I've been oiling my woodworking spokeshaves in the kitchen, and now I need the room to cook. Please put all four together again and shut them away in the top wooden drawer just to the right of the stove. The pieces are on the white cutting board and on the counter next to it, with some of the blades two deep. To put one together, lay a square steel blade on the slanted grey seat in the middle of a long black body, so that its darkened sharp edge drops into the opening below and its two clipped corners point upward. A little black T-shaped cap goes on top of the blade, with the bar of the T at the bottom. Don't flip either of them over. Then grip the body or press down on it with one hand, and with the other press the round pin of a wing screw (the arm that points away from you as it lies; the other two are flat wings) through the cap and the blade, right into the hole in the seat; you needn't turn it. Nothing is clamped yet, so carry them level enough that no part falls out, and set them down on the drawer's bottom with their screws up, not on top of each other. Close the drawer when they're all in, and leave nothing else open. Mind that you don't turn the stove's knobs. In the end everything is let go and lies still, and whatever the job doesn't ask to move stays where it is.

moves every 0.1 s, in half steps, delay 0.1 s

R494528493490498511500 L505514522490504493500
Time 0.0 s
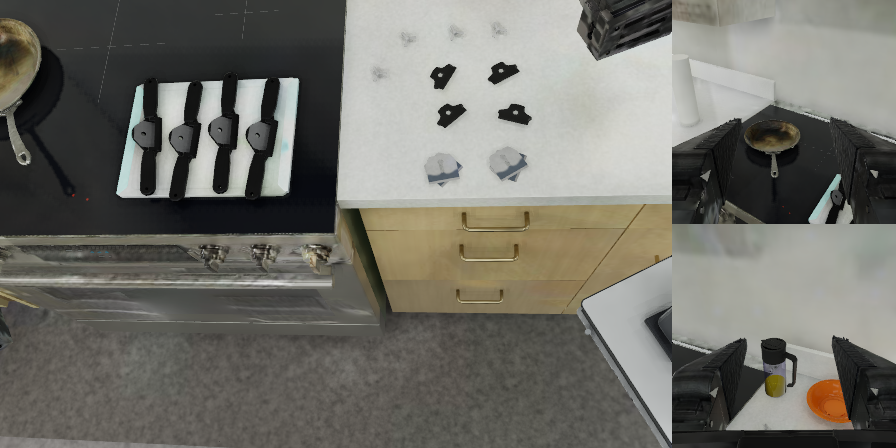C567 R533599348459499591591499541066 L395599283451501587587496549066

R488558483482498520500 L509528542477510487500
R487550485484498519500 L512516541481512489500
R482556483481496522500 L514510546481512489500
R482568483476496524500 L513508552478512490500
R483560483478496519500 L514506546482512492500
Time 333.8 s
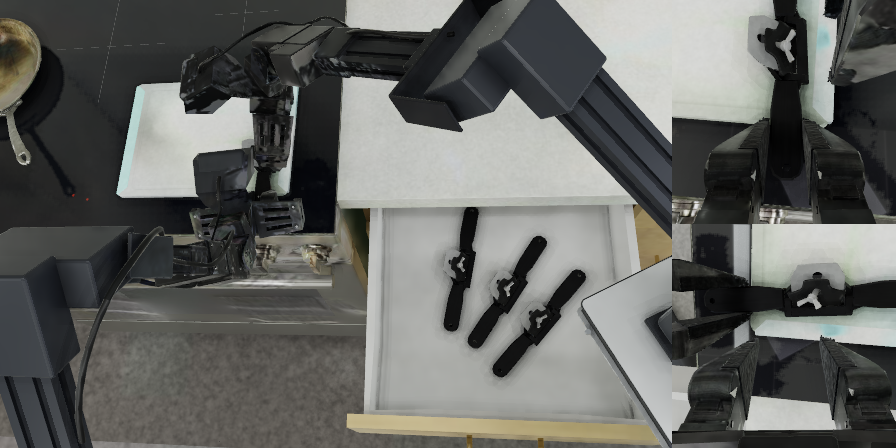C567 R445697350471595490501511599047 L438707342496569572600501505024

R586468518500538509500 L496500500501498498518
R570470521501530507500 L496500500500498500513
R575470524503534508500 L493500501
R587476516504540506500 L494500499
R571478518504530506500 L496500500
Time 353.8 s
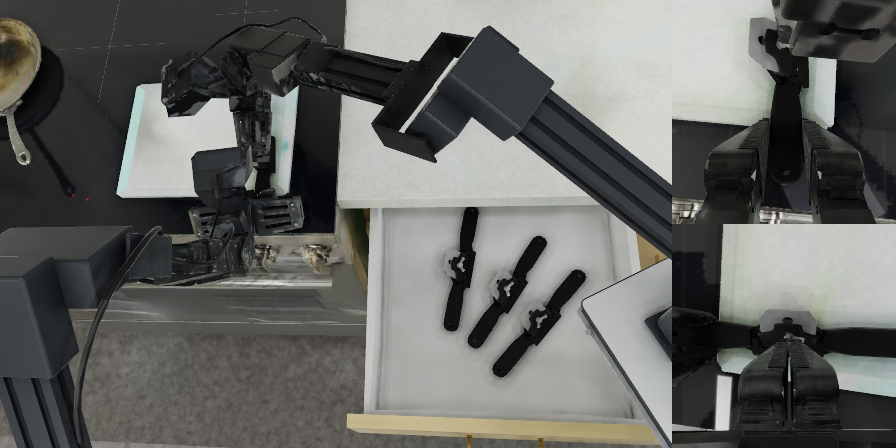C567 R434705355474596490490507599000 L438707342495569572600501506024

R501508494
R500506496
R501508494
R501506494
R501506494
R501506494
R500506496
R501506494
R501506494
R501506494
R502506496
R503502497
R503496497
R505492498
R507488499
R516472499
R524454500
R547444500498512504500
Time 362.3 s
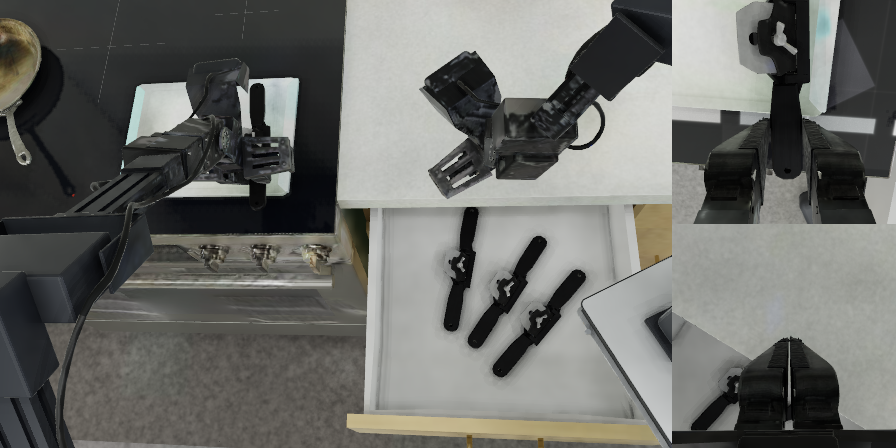C567 R510695345482586548585489551000 L438699343498597525600501504024

L499482502
L499486502
L500492500
hold
hold
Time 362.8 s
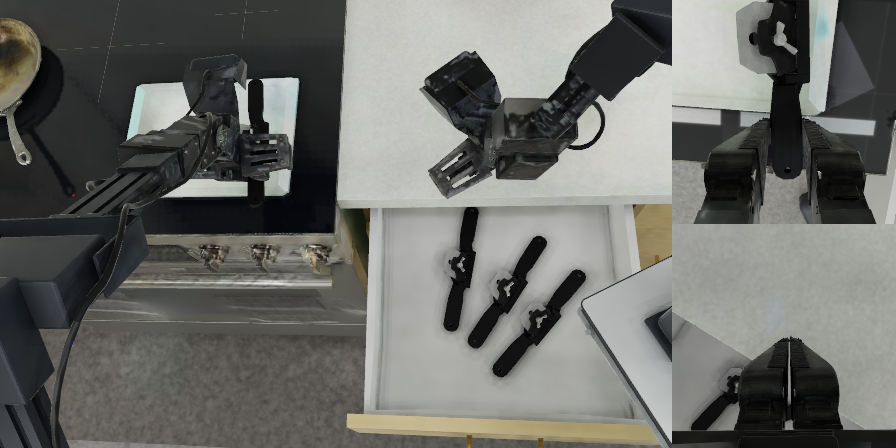C567 R510695345482586548585489551000 L438697343498597526600501504024

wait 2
L513500473
L525500446500498500490
L536500433502496501490
L542500429
L541502426502498501490
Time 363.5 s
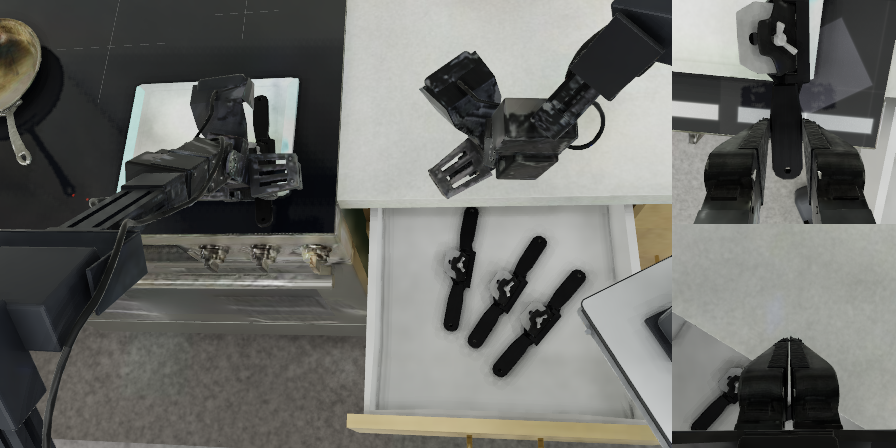C567 R510695345482586548585489551000 L443696333497597526600501507024

L537504425500496500490
L535504426
L534506423500498500490
L533508420497498501490
L536510422497498501490
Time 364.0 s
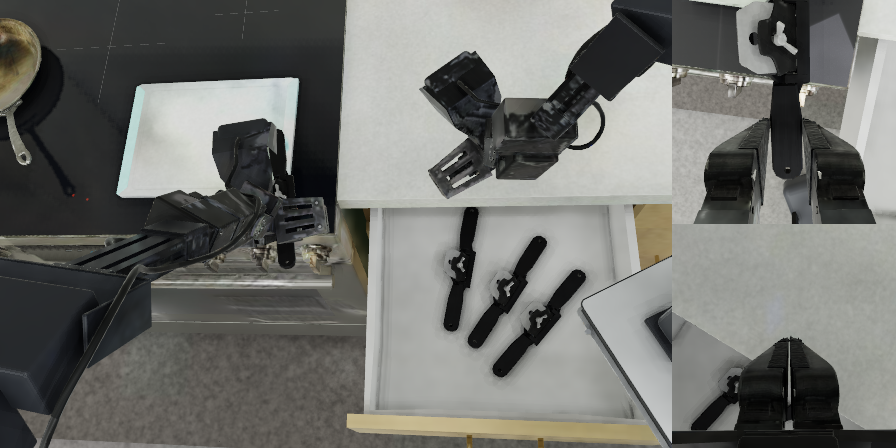C567 R510695345482586548585489551000 L451695317496596527599501511024

L542510425499498502490
L542512425499498502490
L549514428497498503490
L555516435497498503490
L556518436497496503490
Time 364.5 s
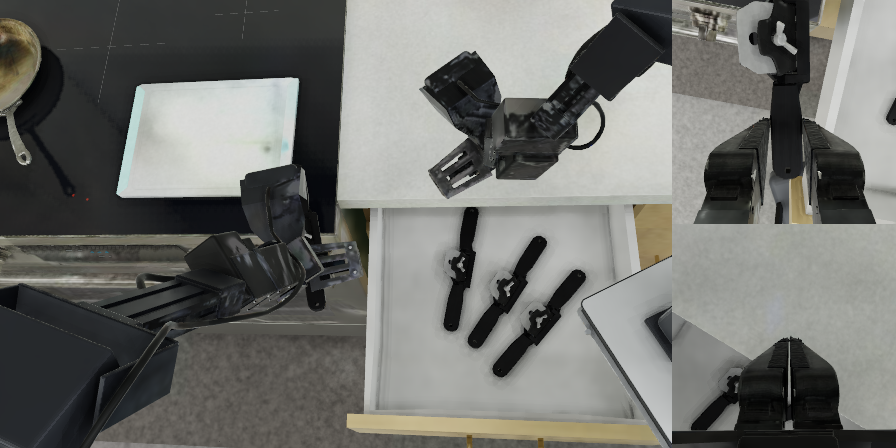C567 R510695345482586548585489551000 L463695303495596528599500516024

L559520444497494503490
L562520452496494505490
L563524454496494505490
L565528460496492505490
L568530463496490505490
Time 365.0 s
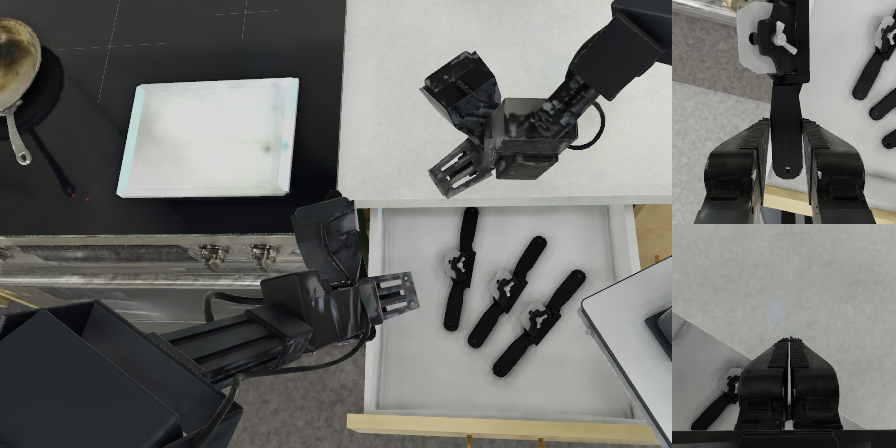C567 R510695345482586548585489551000 L478696294495596528598499522024

L567532465496490505490
L567534465495490506490
L567538465495490506490
L564540466496488505490
L543564474497490505490
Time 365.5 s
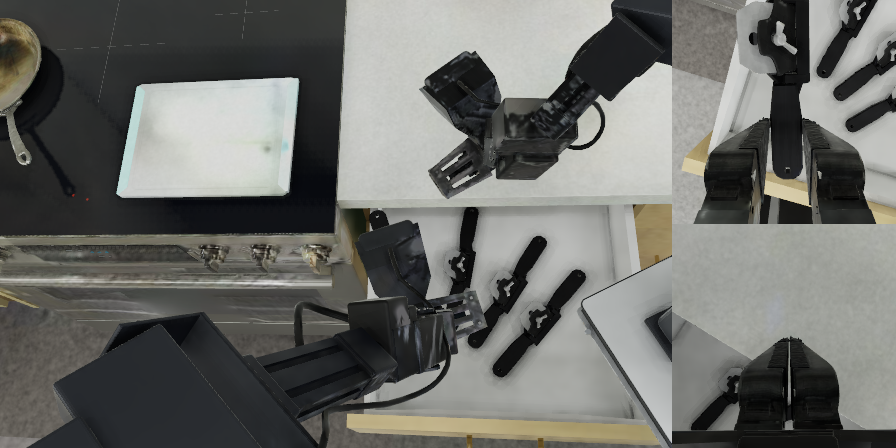C567 R510695345482586548585489551000 L496699288493596527596499529024

L522586481497494505490
L508596488497498507490
L499600493497500507490
L494602495497500505490
L489604495
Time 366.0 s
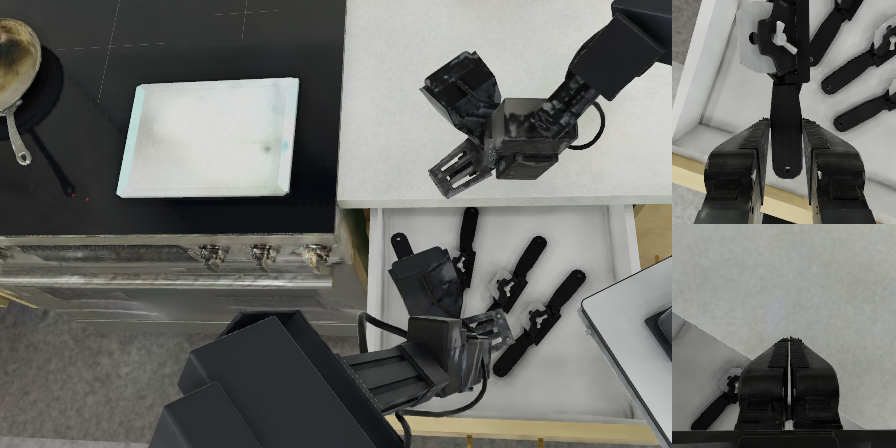C567 R510695345482586548585489551000 L501715286492596527595499532024

L487604494497502505490
L485606495497502507490
L485600495497502505490
L482574496497500505490
L479564497497500505490
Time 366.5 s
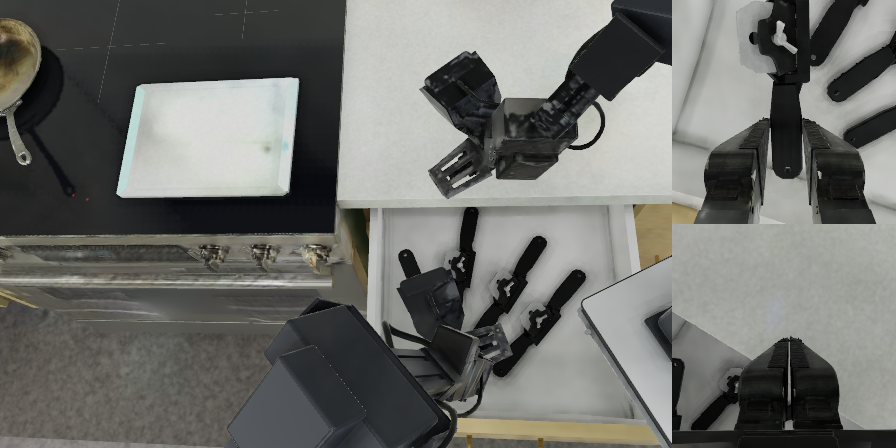C567 R510695345482586548585489551000 L501731285492596527595499531024

L478564496497498507490
L478564496497498505490
L476558495497496505490
L478550496497498505490
L476544495497498505490
